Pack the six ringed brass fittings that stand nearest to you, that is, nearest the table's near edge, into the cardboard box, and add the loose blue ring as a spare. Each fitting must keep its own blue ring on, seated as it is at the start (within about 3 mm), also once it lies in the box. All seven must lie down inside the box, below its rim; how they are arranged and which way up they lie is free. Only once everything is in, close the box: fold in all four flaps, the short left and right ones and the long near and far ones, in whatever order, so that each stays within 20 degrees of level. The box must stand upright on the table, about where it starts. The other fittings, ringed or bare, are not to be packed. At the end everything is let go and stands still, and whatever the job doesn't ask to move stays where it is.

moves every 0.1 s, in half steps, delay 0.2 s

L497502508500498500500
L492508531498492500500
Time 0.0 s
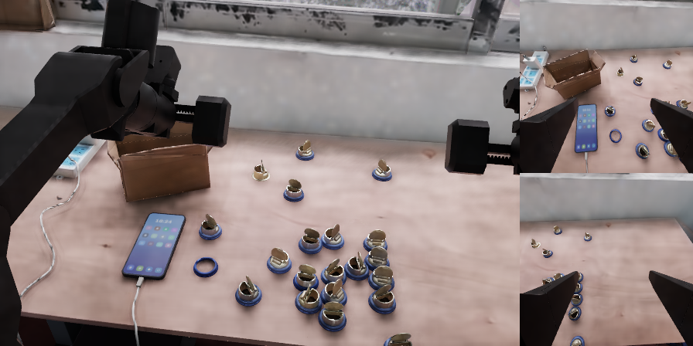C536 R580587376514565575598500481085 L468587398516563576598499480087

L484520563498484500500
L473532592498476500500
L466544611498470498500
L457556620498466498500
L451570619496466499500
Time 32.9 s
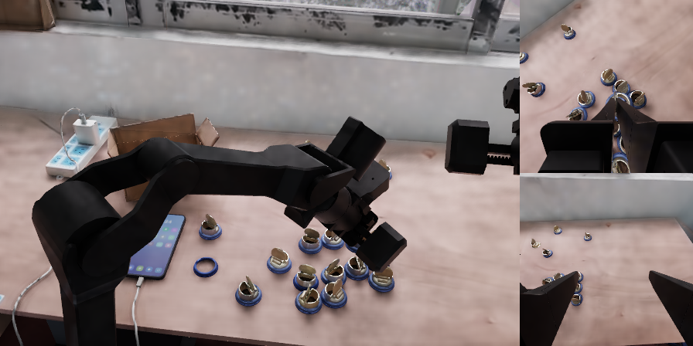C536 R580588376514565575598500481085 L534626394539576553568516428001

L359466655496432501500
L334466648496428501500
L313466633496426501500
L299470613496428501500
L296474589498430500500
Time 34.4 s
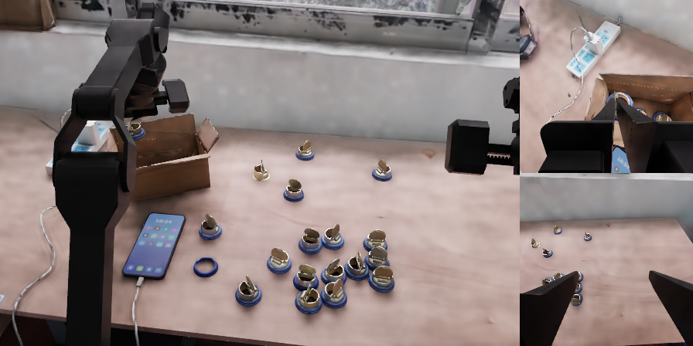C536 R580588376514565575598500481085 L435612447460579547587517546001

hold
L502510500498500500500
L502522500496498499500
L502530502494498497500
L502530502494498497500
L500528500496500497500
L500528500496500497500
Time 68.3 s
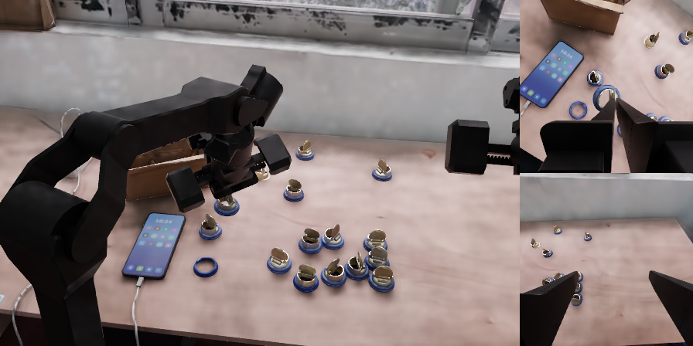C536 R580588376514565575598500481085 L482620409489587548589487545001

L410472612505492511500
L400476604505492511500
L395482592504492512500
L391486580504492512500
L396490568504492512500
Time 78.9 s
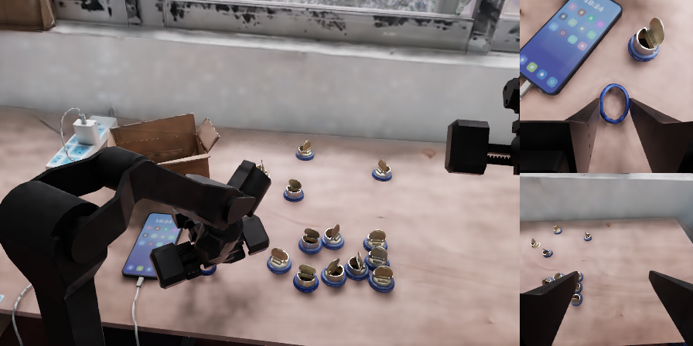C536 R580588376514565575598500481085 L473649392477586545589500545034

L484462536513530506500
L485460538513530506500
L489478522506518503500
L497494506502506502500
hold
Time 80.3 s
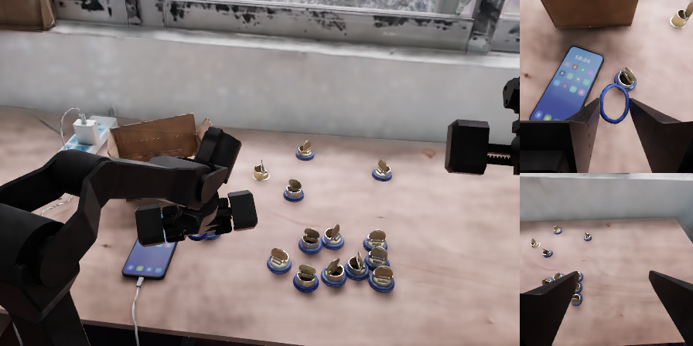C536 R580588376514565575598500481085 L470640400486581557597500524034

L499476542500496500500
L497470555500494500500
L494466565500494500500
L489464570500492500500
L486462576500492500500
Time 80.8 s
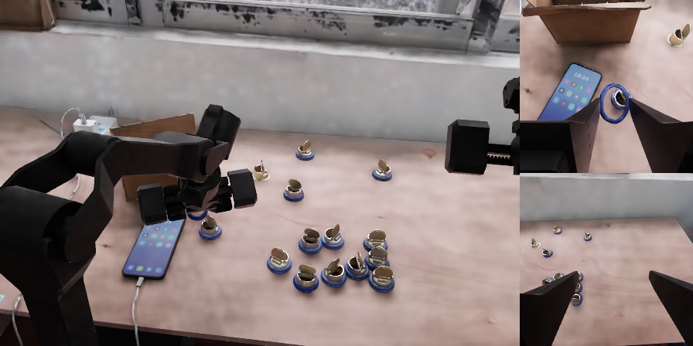C536 R580588376514565575598500481085 L469634412483581556596500528034

L480464581500492500500
L474464580500492500500
L470468578500492498500
L467470575500490500500
L465474571500490500500
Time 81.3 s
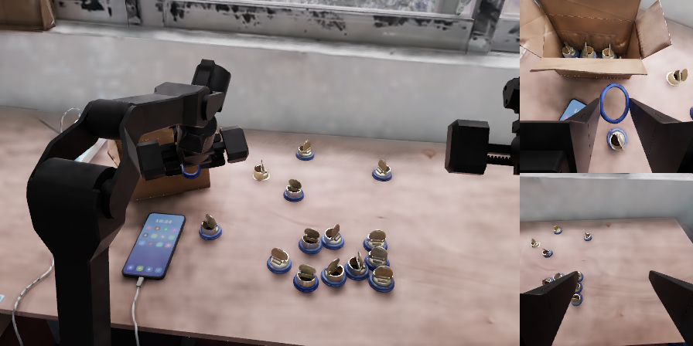C536 R580588376514565575598500481085 L464626431479581555594500535034

L462476565500492500500
L461480557500492500500
L462484549500492500500
L463490541500492500500
L466492533
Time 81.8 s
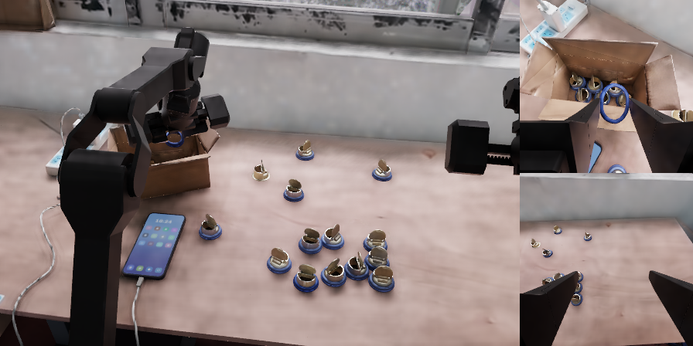C536 R580588376514565575598500481085 L454621447475581553590500543034

L473496524500496500500
L480496517
L489500509
L495500505
hold
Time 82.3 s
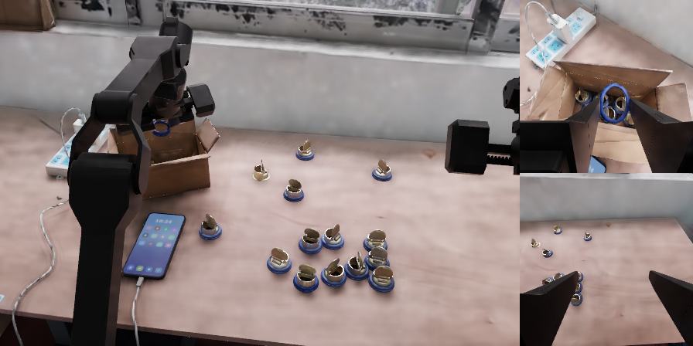C536 R580588376514565575598500481085 L448620453473581552589500546034

hold
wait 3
L502512500498498498500
L500522502496498497500
L500528502494500497500
L500528502494500497500
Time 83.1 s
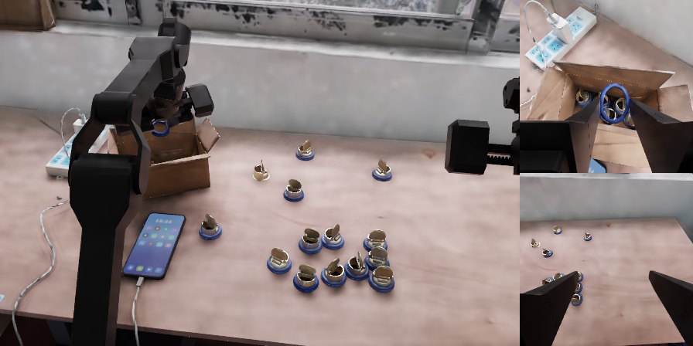C536 R580588376514565575598500481085 L448622453473582551589500546034

L498526500494500497500
L500528502494500497500
L500528502494500497500
L502528502494500497500
L500530500496500497500
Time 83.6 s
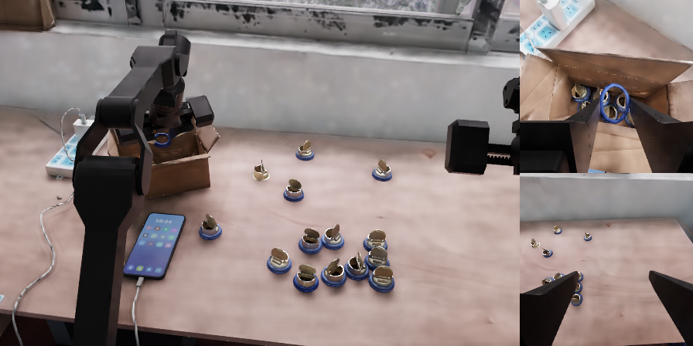C536 R580588376514565575598500481085 L447629453476585546589500546034

L500528502496500497500
L500530502
L500524502496500499500
L500530500494500499500
L500528502494500497500
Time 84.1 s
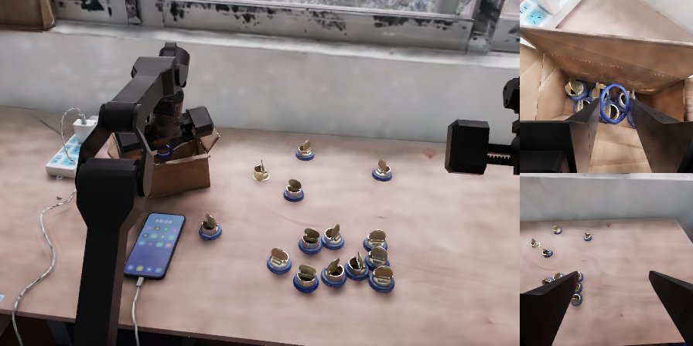C536 R580588376514565575598500481085 L447636453478588543589500546034

L502518502498500498517
L500504500500500498517
L500500498500500500508
hold
hold
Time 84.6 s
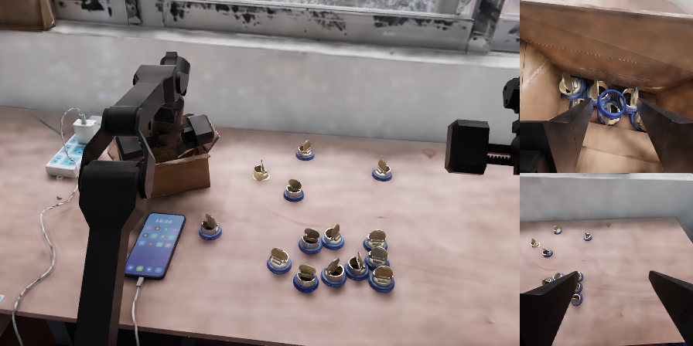C536 R580588376514565575598500481085 L448640453479589540589500546050

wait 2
L505464489502500500500
L507426479506500499500
L513410456517506504476
L515418442523510509476
L515434431526512513462
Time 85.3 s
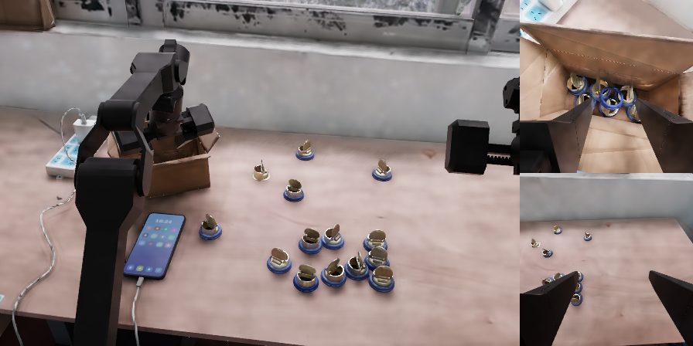C536 R580588376514565575598500481085 L449627449479587545589498546038

L515436430526514513483
L509462457515508506492
L502488486
hold
hold
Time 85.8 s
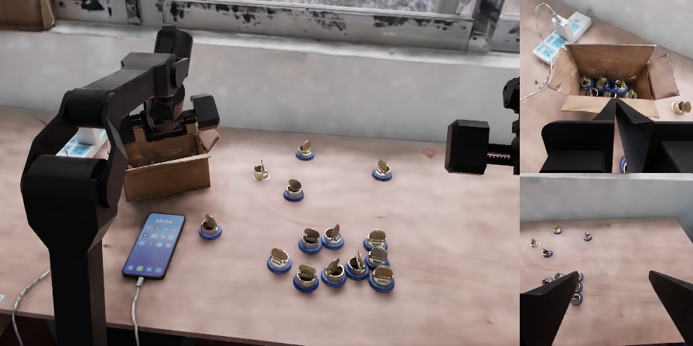C536 R580588376514565575598500481085 L452616437477577560593498537000

hold
hold
L502504500502502502500
L504514498504504503500
L507528493509504505500
L506538487513506504500
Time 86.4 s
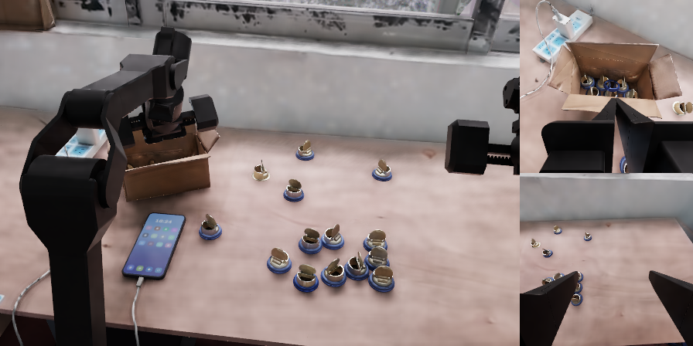C536 R580588376514565575598500481085 L452617437477576561593498537000

L507546477515506506500
L506546471515506508500
L504540469515506506500
L504532471511506505500
L501518480506504503500
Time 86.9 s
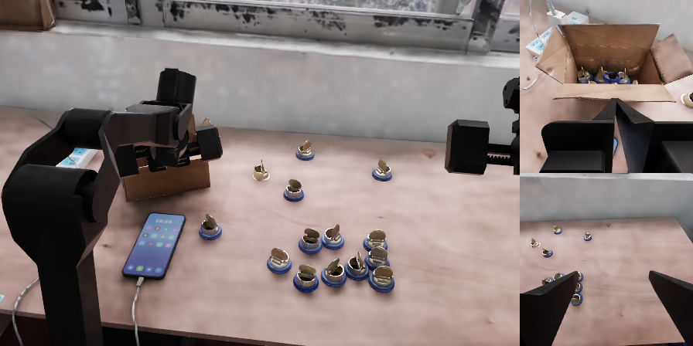C536 R580588376514565575598500481085 L454628431477567571595499531000

L501506490
hold
hold
hold
hold
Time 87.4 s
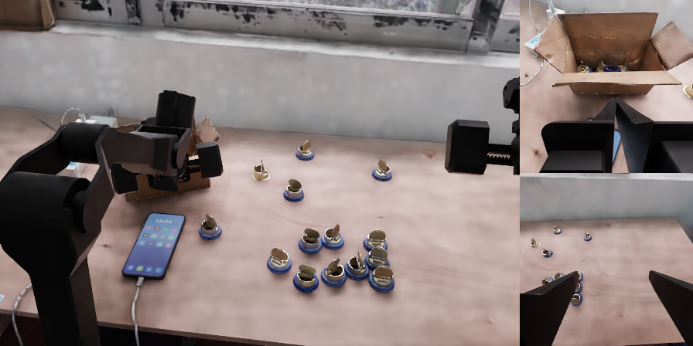C536 R580588376514565575598500481085 L453630428478565573595500530000

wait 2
L499508506
L498518514
L496526517
L494526517
L495518521
L493514523
L495500523
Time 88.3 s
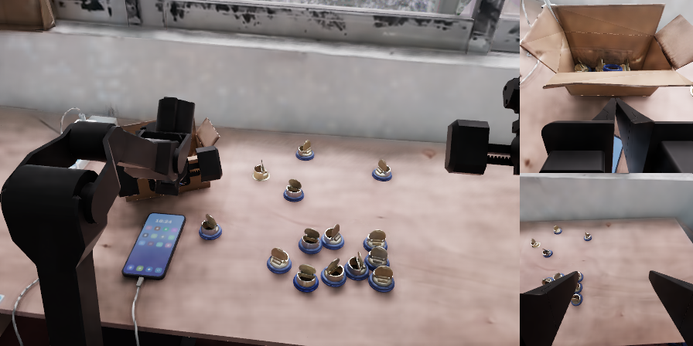C536 R580588376514565575598500481085 L452635432478565573595500530000

L493492523
L495482521
L496478517
L496478517
L494480519
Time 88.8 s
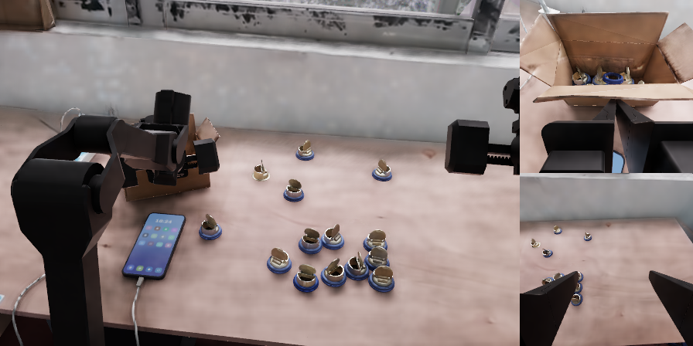C536 R580588376514565575598500481085 L451633437478565573595499530000

L495484523
L493486523
L493492525
L493498527
L493508525
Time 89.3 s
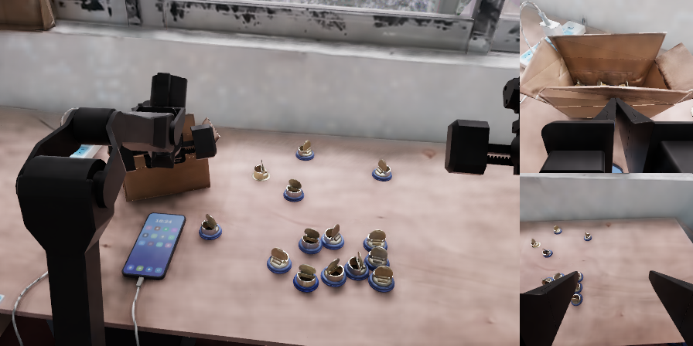C536 R580588376514565575598500481085 L449629443478565573595499530000

L493518521
L495522521
L496524519
L474482505492504499500
L453436494482508498500
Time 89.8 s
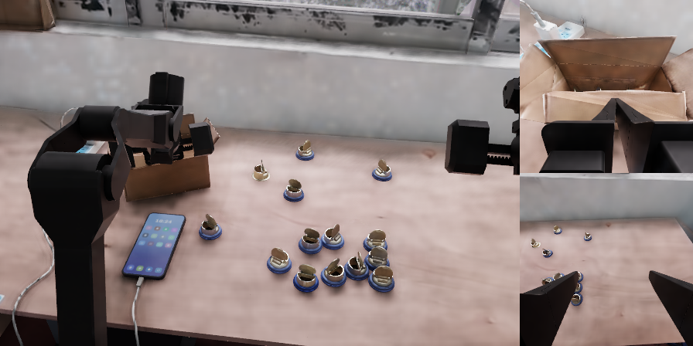C536 R580588376514565575598500481085 L448632448478565573595499530000

L432418487471512496500
L422422486465512494500
L450458490477508497500
L483490494492502499500
L504504503
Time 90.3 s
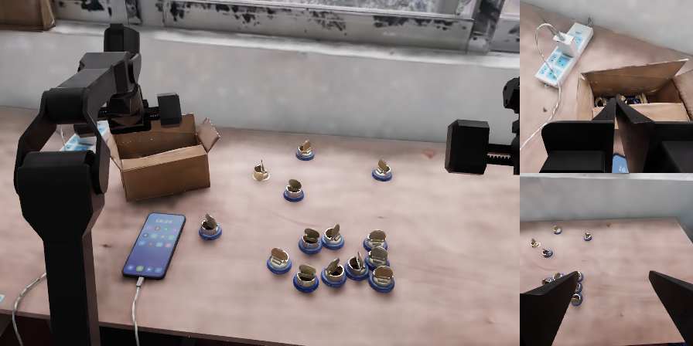C536 R580588376514565575598500481085 L432616446485579559597502522000

hold
hold
hold
hold
hold
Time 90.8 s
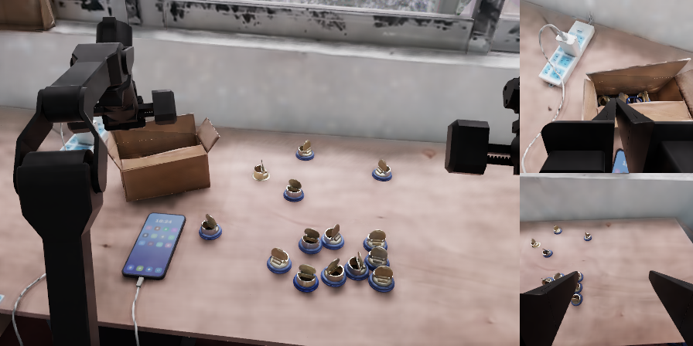C536 R580588376514565575598500481085 L434617447485579559598502522000

L467504496498496498500
L401510484494486497500
L382512479492482497500
L434508486496490499500
L490500499
L504500501
hold
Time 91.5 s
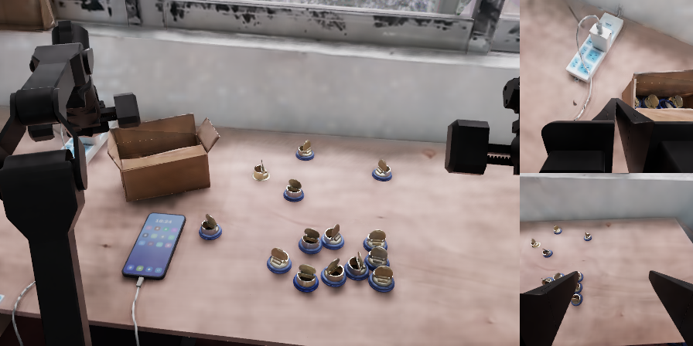C536 R580588376514565575598500481085 L417619444482582555595501531000

hold
hold
hold
L502512500
L504524501
L504528501
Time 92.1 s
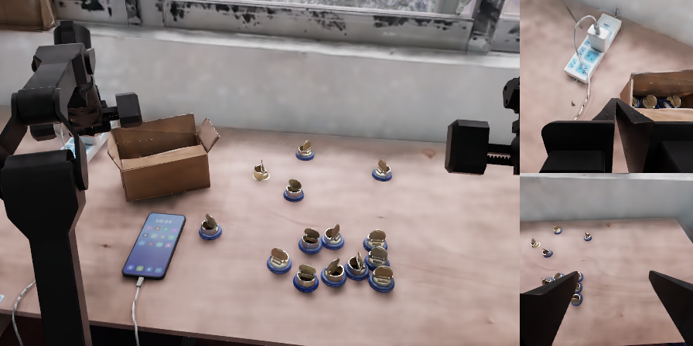C536 R580588376514565575598500481085 L417619444482582555595501531000

L504528501
L510524503
L517520506
L521510507
L525506507
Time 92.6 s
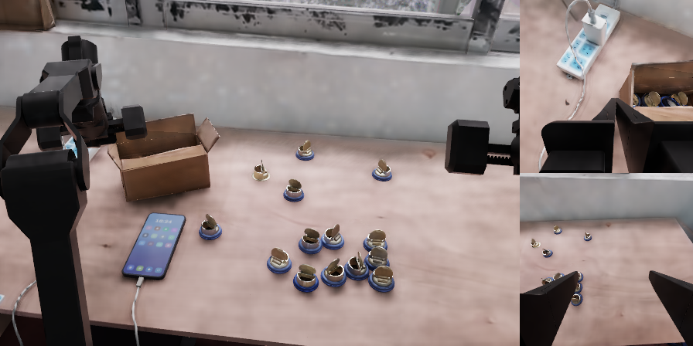C536 R580588376514565575598500481085 L420626444482582555595501530000

L525504509
L525504509
L525506509
L523510507500498498500
L519518508
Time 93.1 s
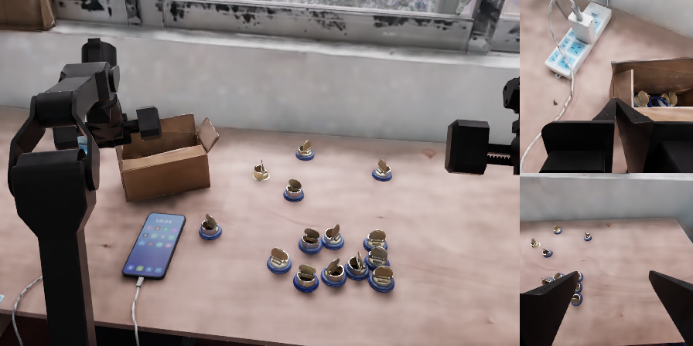C536 R580588376514565575598500481085 L426627446482582555595501530000

L519520508
L517524506
L515522506
L508516503
L508484503502498502500
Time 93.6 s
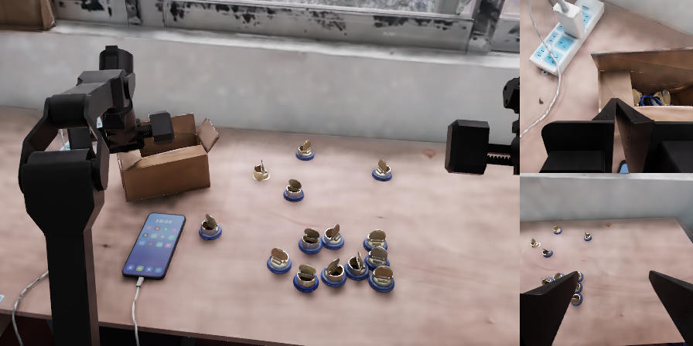C536 R580588376514565575598500481085 L431632448482582555595500530000

L512460502502494502500
L525454507509488505500
L534458510513484506500
L523478507509490505500
L506492503
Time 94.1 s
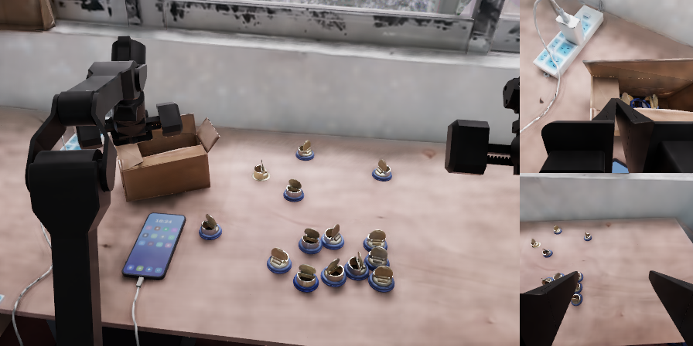C536 R580588376514565575598500481085 L436625449476578558593502537000

L496500499
hold
hold
hold
hold
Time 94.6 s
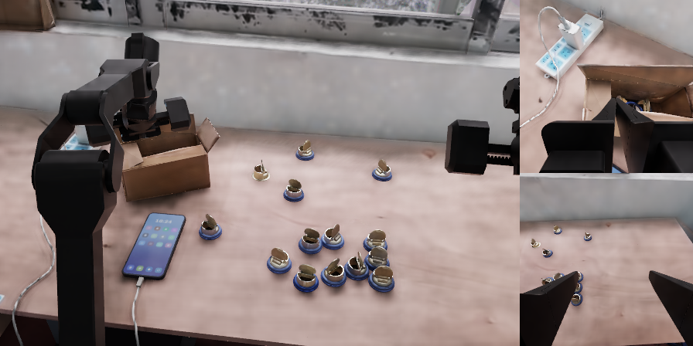C536 R580588376514565575598500481085 L437624449474577558592502538000

L515498510
L561494533504508501500
L618486553508516501500
L659488560510522501500
L674488550512522500500
L653494533510518501500
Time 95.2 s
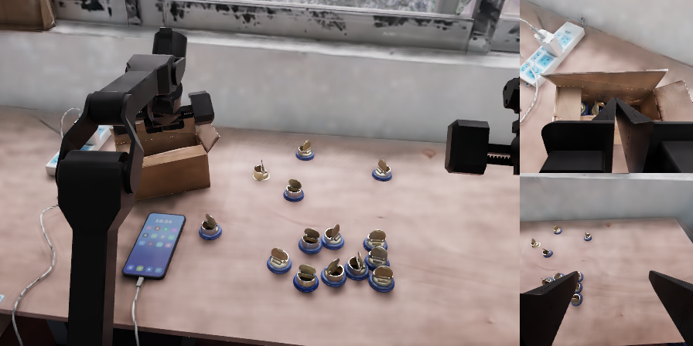C536 R580588376514565575598500481085 L457622459479574564596501530000

L603498517506512499500
L541500507
L504502501
hold
hold
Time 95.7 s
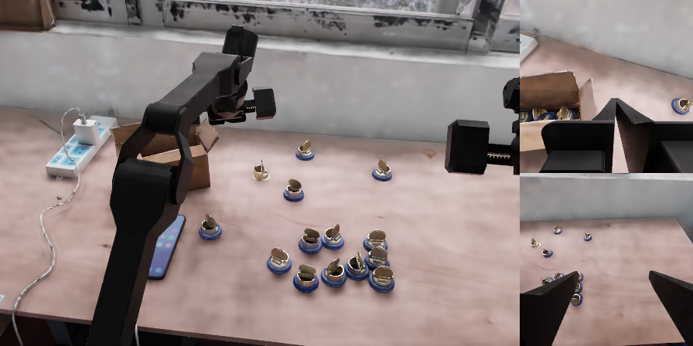C536 R580588376514565575598500481085 L479621463486571569598500520000

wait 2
L498512500
L496522501
L494528501
L494528501
L488518498
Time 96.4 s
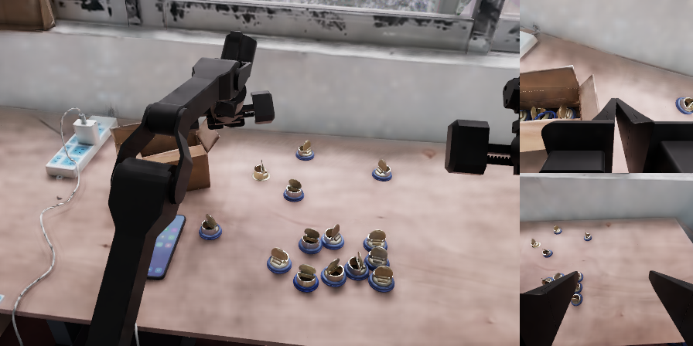C536 R580588376514565575598500481085 L478625463485571569598500521000

L481510494
L475498493
L473492493
L469492492
L471494492
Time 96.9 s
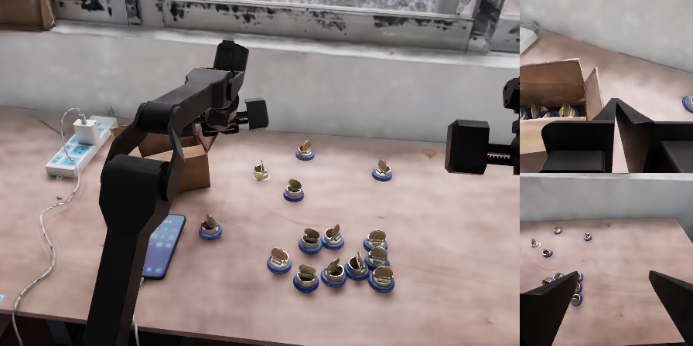C536 R580588376514565575598500481085 L474626462486571569598499520000

L473498491
L475496491
L473500491
L473502493
L475510493
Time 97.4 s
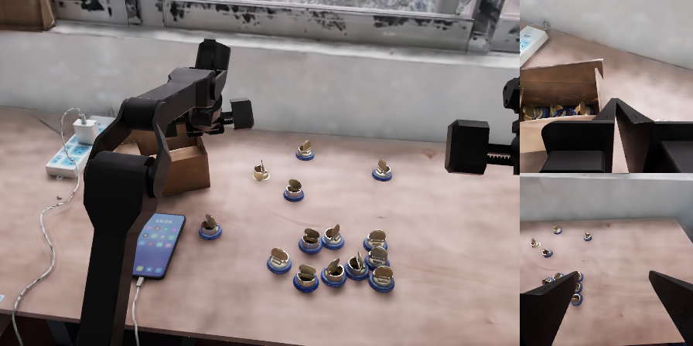C536 R580588376514565575598500481085 L467626459486571569598499521000

L479514495
L481520496500500502500
L483520496
L483522496
L483522496
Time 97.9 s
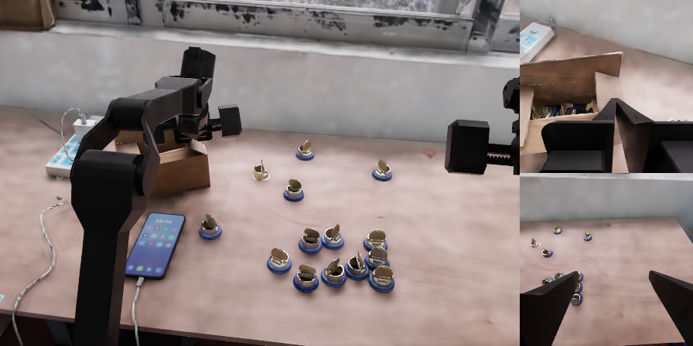C536 R580588376514565575598500481085 L462630458485571569598500521000

L478482505506500501500
L473444513508498503500
L457428526514496502500
L450434533519494504500
L469466522512496502500
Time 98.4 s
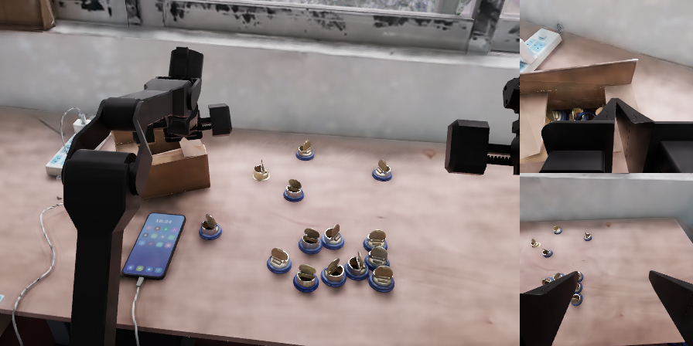C536 R580588376514565575598500481085 L456624460484567572597500522000

L489488507
hold
hold
hold
hold
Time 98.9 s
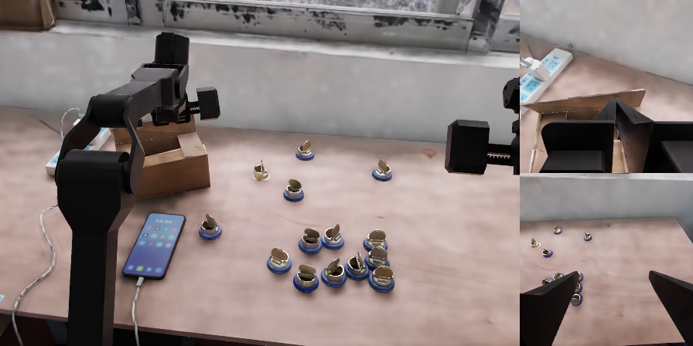C536 R580588376514565575598500481085 L451619463482563576597500524000

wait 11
L495498507
L474498519498496500500
L454492534500492500500
L443490540500490500500
L444494535500490500500
L461496523500494500500
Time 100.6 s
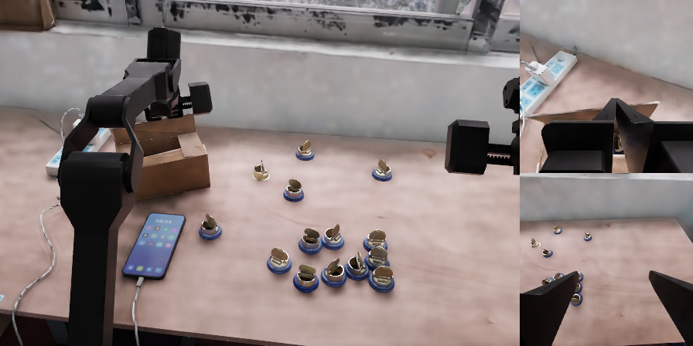C536 R580588376514565575598500481085 L444618469478563575596500528000

L483498508
L498498502
hold
hold
hold
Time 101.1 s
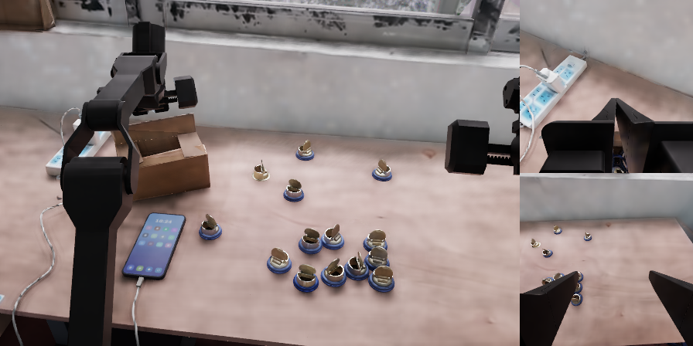C536 R580588376514565575598500481085 L439618472476563574595500531000

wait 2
L498508500
L500522498
L503530494
L505526489
L506516481
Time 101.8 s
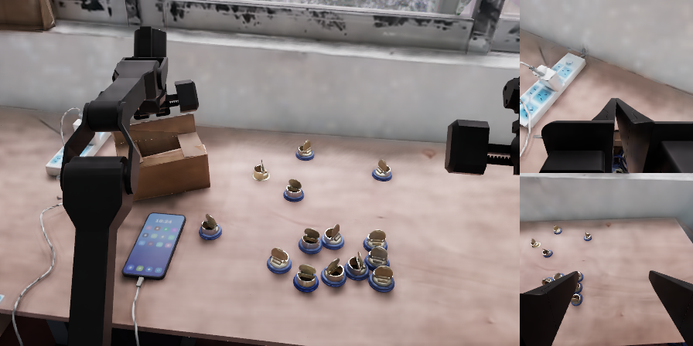C536 R580588376514565575598500481085 L439622471476563574595500531000

L507508475
L511504472
L510506470
L508510471
L509510473
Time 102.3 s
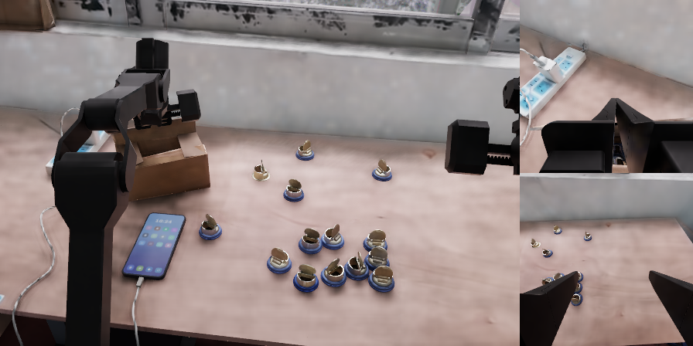C536 R580588376514565575598500481085 L441624465476563574595500530000

L509512475
L509516477
L505520479
L506522481
L506524483
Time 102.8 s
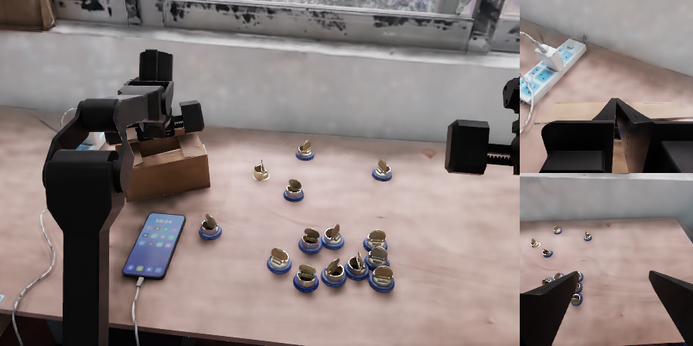C536 R580588376514565575598500481085 L443627459476563574595500530000

L506524483
L509488473500500500514
L513448460500498500514
L521432441500500500537
L525440428500500498522
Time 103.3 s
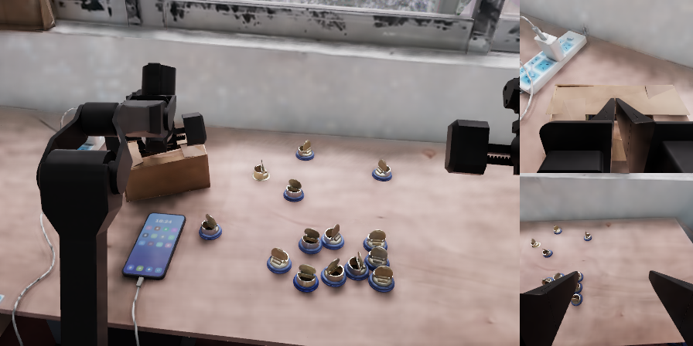C536 R580588376514565575598500481085 L444626453476563574595500531018

L526446422500500498538
L526444422500500500522
L527446424500500500535
L525448428500500500520
L514470456498500500512
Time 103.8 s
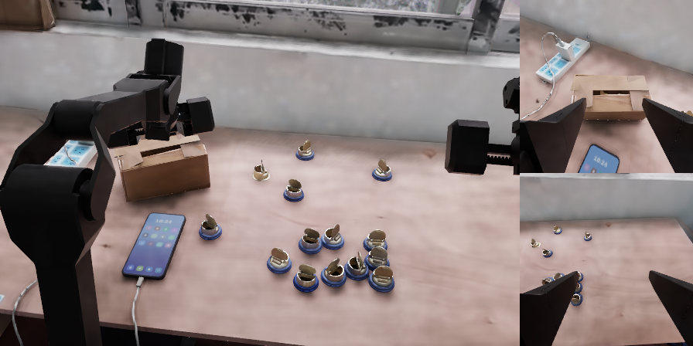C536 R580588376514565575598500481085 L451610435476563574595500530075

L504490485
hold
hold
hold
hold
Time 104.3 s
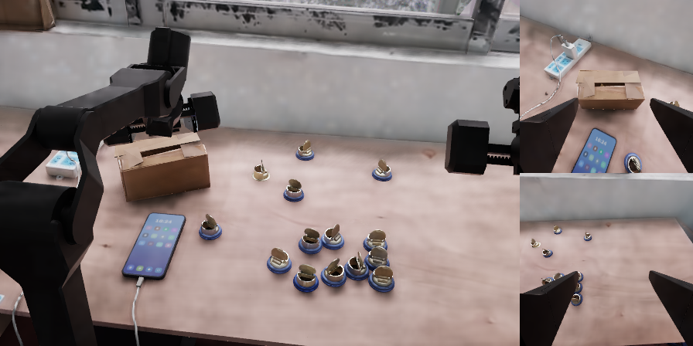C536 R580588376514565575598500481085 L453606430476563574595500531086

hold
hold
hold
hold
hold
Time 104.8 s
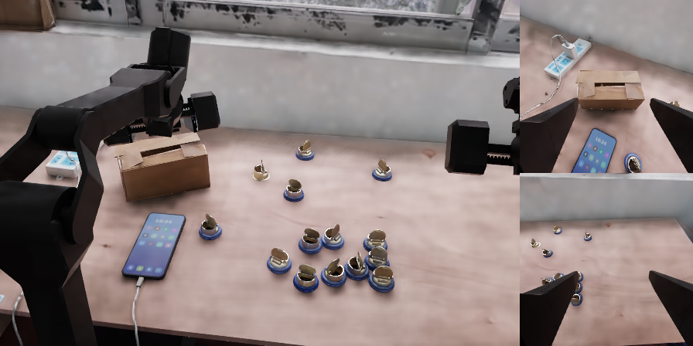C536 R580588376514565575598500481085 L453606430476563574595500531086

hold
hold
hold
hold
hold
